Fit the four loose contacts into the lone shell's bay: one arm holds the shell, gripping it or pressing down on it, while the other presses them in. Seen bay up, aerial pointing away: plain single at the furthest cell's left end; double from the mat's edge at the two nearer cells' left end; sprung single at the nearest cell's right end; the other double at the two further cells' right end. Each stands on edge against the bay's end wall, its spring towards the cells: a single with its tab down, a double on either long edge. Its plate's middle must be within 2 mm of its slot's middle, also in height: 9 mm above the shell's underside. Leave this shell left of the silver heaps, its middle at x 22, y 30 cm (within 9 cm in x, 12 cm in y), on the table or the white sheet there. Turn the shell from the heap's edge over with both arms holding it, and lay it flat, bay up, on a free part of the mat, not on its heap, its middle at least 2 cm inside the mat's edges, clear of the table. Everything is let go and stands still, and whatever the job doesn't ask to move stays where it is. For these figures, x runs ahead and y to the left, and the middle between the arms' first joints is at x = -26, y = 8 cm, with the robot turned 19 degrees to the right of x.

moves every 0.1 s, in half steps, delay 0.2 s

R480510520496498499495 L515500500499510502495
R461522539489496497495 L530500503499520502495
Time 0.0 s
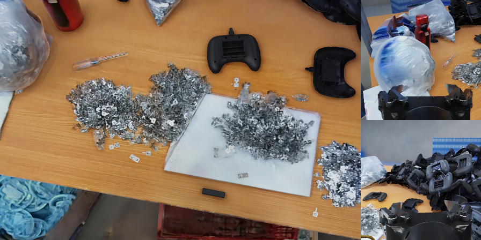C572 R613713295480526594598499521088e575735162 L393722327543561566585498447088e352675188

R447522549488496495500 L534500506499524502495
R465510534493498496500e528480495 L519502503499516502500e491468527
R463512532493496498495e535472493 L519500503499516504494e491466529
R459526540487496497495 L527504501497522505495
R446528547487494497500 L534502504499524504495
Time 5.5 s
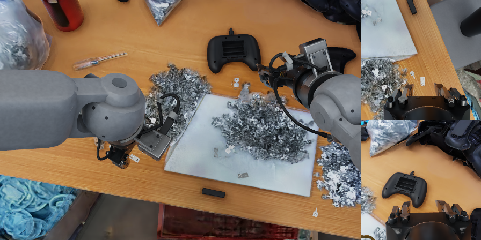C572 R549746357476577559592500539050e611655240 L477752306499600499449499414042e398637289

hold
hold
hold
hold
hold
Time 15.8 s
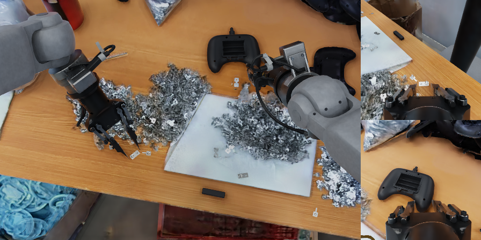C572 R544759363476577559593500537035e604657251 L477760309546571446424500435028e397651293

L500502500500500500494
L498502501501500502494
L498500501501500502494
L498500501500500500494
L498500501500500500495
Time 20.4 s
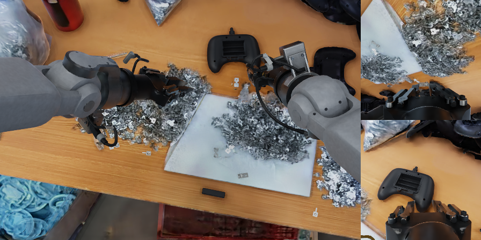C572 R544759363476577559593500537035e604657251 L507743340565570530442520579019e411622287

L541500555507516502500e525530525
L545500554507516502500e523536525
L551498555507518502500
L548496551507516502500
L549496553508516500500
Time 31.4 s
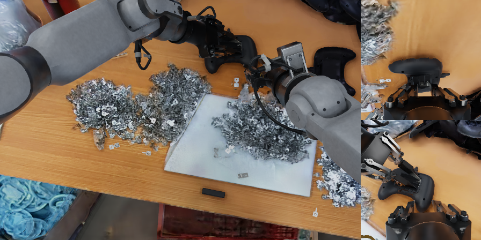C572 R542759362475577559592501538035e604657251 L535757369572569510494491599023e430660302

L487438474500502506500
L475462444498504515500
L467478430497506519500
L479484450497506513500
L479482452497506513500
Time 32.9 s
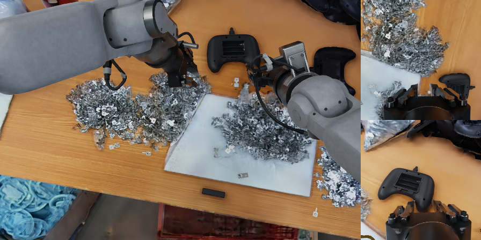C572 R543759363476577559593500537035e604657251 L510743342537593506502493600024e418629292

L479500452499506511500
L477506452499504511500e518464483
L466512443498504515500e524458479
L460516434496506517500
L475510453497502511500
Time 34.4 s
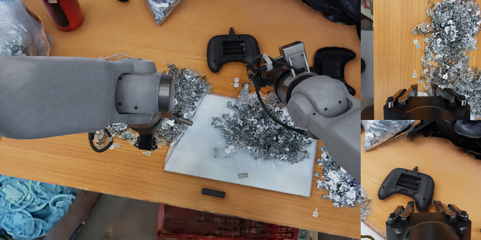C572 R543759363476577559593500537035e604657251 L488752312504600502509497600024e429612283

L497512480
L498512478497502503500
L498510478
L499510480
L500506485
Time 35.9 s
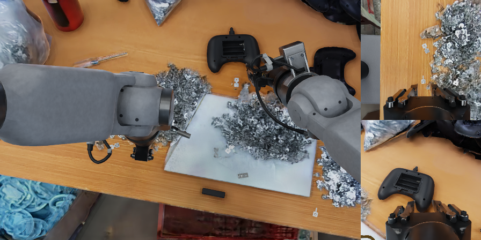C572 R543759363476577559593500537035e604657251 L486755308501600501510498600024e432612283

hold
L500508500499500502495
L499512502499500502495
L497516503500500500495
L495516503
L492516502
L494514502
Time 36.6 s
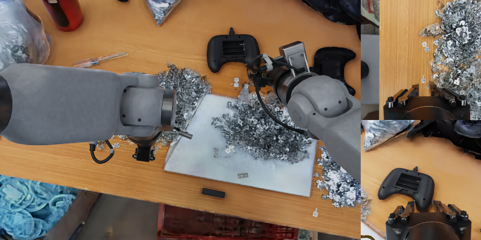C572 R543759363476577559593500537035e604657251 L486757308501600501510499599019e433613284

L495512503
L495508503501500502495
L497504503501500502495
L497504503501500502494
L497504503500500500495
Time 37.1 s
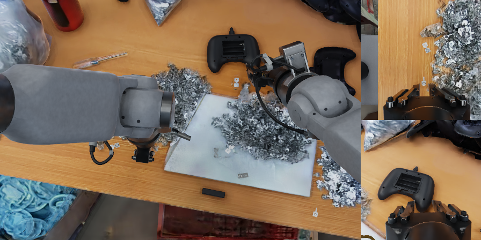C572 R543759363476577559593500537035e604657251 L486759307501600501510499599015e433614285

L497502503500500500495
L497502503500498500495
L498500501500498500495
L498500501500500500495
L500500500500500500495
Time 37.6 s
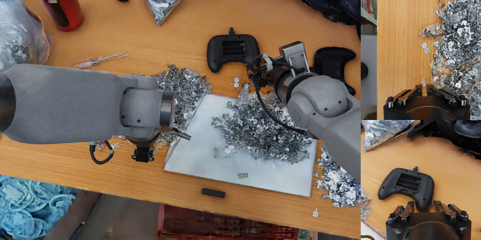C572 R543759363476577559593500537035e604657251 L486760308501600501510499599007e433614285

L500500500500500500495
L500500500500500500507
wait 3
L501492498
L500482494
L501484496500456500500
L504492499500410500500
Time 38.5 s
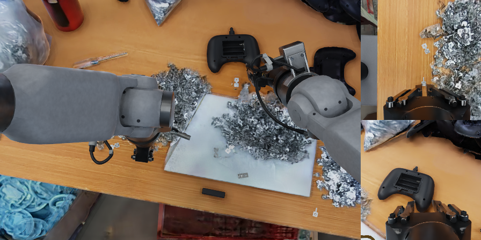C572 R543759363476577559593500537035e604657251 L485759308500600501510499600007e433614285

L503500497500400500500
L503500497500396500500e528484489
L498498501501390502500e531480486
L493498506501384504500e520486489
L491498504501378502500
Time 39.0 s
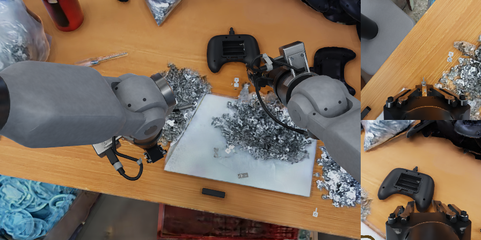C572 R543759363476577559593500537035e604657251 L487758307501600500439500579007e431614285

L492498502501378502500
L490498503501380504500e462520514
L492498500501386504500e437538527
L507500488497396497500
L508500492498402499500
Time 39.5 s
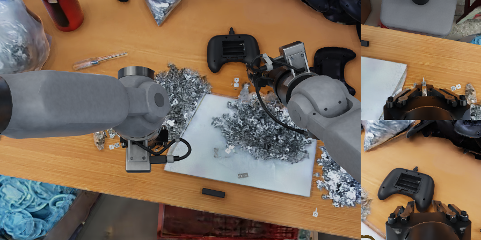C572 R543759363476577559593500537035e604657251 L484757310498600502401498486007e432613284

L503500497499400498500e457536519
L506500498501398498500e455540518
L509500494499398498500
L507500496499400498500
L508506498499446498500
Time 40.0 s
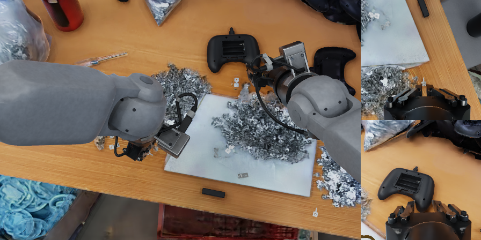C572 R543759363476577559593500537035e604657251 L484758309498600500458499409007e422620288

L494510510503482503500e546470488
L495508505502496501514e527482493
L495502505502500501513
L499498502500500500509
hold
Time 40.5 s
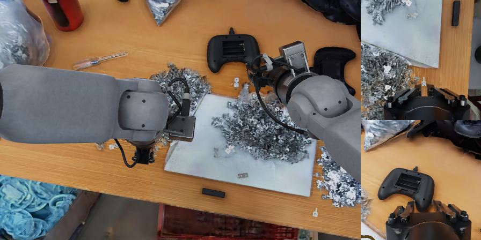C572 R543759363476577559593500537035e604657251 L484760308499600499490499400014e427619288

hold
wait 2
L501486502
L500474500
L499482502500500485500e486468477
L500494500496500470500e455478479
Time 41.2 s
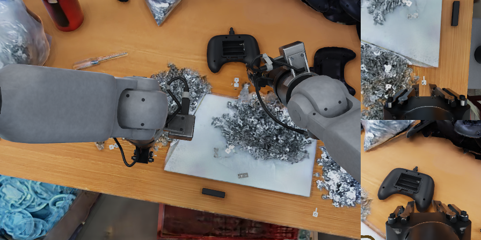C572 R543759363476577559593500537035e604657251 L484758308499600499490499400019e425618287

L484502500496498468500
L485504498495498466500
L488504495495498466500
L490504494493498467500e416532489
L492506492493500467500
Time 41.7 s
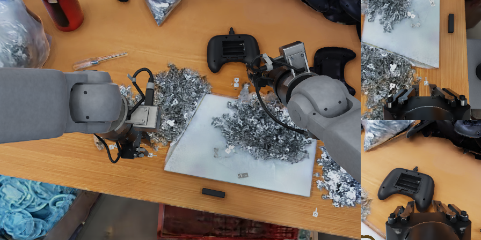C572 R543759363476577559593500537035e604657251 L484756310527596497489500401019e411617283

L488506495493500467500
L488506495493498467500
L489506499495496466500
L491506498495498466500
L489508499493498467500
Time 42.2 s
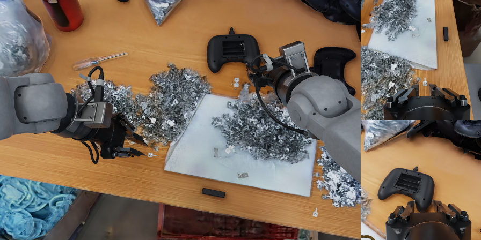C572 R543759363476577559593500537035e604657251 L483756309556583494489500401019e391627279

L492508500495498483500
L492508500
Le493508498
Le493508498
hold
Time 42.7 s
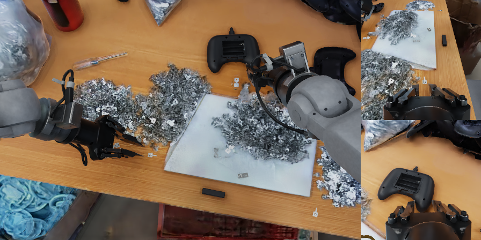C572 R543759363476577559593500537035e604657251 L482757309569571492490499401019e382635277

hold
hold
L507506496499502498500
L509510494
L509514496500504500500
L510512497
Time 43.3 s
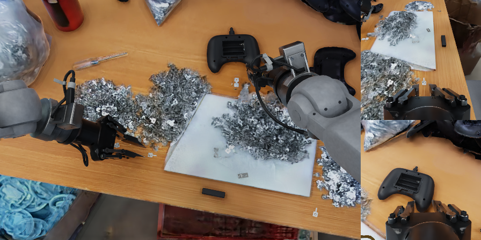C572 R543759363476577559593500537035e604657251 L482758308570571491489499401019e381637278

L508508498
L504508499
L504510501
L502508501
L498506501
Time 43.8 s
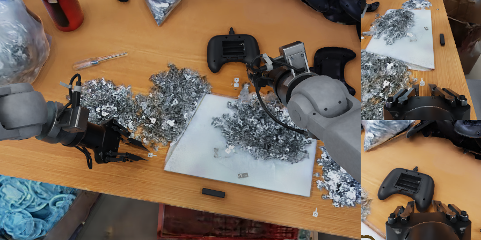C572 R543759363476577559593500537035e604657251 L484760307570571490487499401019e383638280

L496504501
L496504501
L496504501
L496504501
L498504501
L498504501
L498504501
L498504501
L498504501
L496504501
L496504501
L498504499500500500495
L498504499500500500495
L496504501501500502494
L496504501501500502494
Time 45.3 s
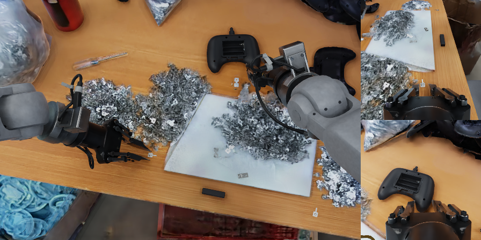C572 R543759363476577559593500537035e604657251 L485760307570570490487499401017e383638280

L496504501501500502495
L496502501499500502495
L496502501498500501495
L498502501500500500495
L498502501500500500495
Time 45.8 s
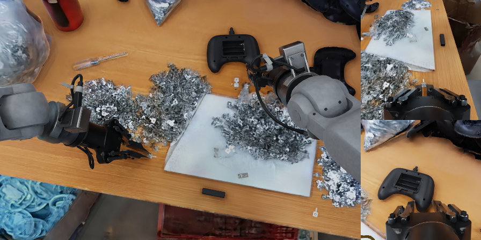C572 R543759363476577559593500537035e604657251 L485760307570571490487499401007e384638280

L498502501500500500495
L498502501500500500495
L498502501500500500507
hold
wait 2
L507478511
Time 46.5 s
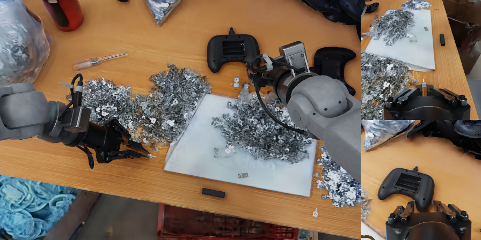C572 R543759363476577559593500537035e604657251 L485761307570571490486499401007e384638280

L514454523
L530446546504490499500
L543454561506480498500
L538468542503482497500
L540470541505482497500
L542472551506478498500
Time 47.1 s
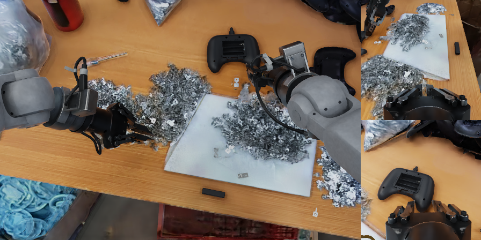C572 R543759363476577559593500537035e604657251 L489754316569572497497499400007e385635280

L543472545506484498500
L543472545503484497500e511504510
L543472555503478497500e514508513
L541474547505480497500
L543474545505482497500
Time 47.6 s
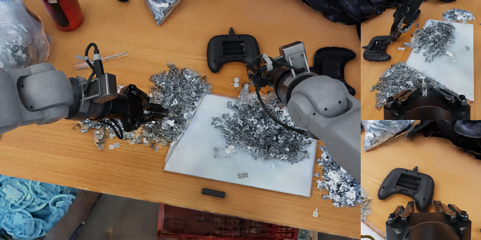C572 R543759363476577559593500537035e604657251 L496749329568572513516503401007e389634282

L544474551504478499500
L541476547504482499500
L528482522534528510500
L512490505562566523500
L504492499570576529500
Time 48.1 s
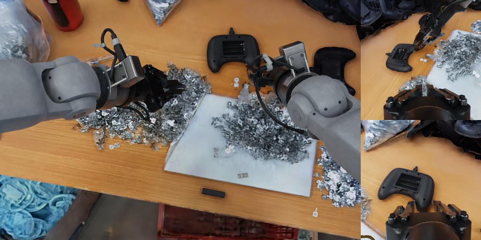C572 R543759363476577559593500537035e604657251 L505745341564572527528512405007e395634286

L501492498570578529500e531466498
L503494497570578529500e531470498
L502496499570576529500
L503494497570576531500
L501494498568576532500
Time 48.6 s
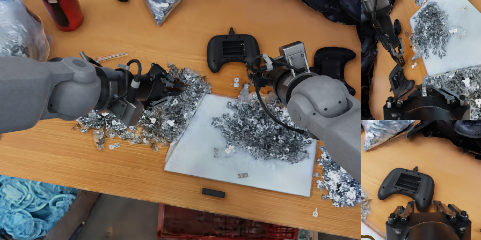C572 R543759363476577559593500537035e604657251 L506744342564571529455565439007e404626286

L501496498568578532500e540472496
L500498500570576531500e538476496
L501496502570576529500
L499498496568576532500
L496498501571576533500
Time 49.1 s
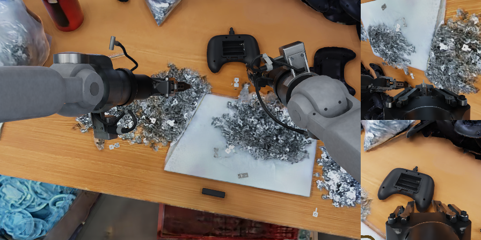C572 R543759363476577559593500537035e604657251 L507744341565570529424556533007e416618286

L498498501571576533500e539482492
L520500520540552519500e507514511
L544498542509526502500
L558498555501520498500
L542500541502514499500
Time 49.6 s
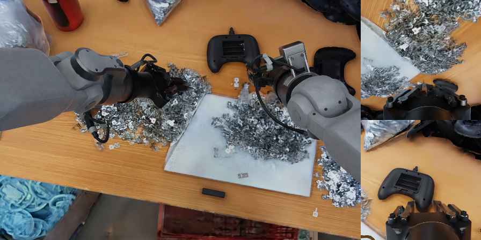C572 R543759363476577559593500537035e604657251 L510744342566571526456509589007e427616286

L542498541502514499500e492544525
L552500542500520500500e493558531
L562494556501520498500
L544494542502514499500
L544498540502514499500e514552523
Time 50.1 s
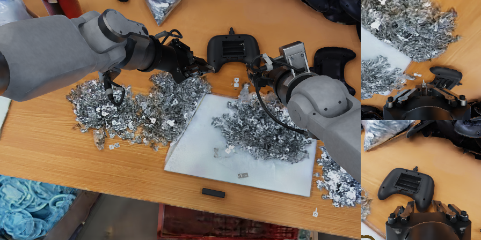C572 R543759363476577559593500537035e604657251 L521745352569571514473508596007e430627293

L546500542502516499500e515564525
L549496545501514496500
L541496539501512498500
L528498530502508499500
L520504520e503540510
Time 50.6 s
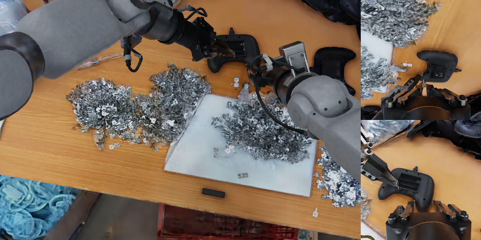C572 R543759363476577559593500537035e604657251 L532746361571570503488508599007e436641299

L514510515500502500500e492542510
L515510511
L513508509499502498500
L512508507
L510506508
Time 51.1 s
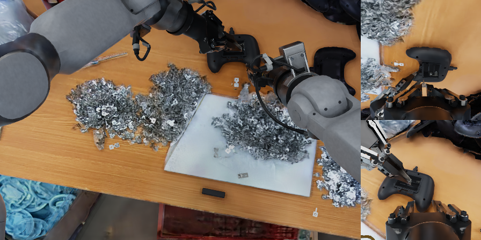C572 R543759363476577559593500537035e604657251 L535749365571570501492507599007e439650301

L510506508500502500500e493530506
L510506506e491532504
L510496506
L505494503
L503494503
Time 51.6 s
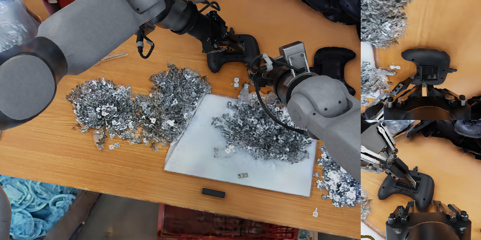C572 R543759363476577559593500537035e604657251 L537752366571571499495506600007e439656302

L502494501
L502496501
L502496501
L502496501
hold
hold
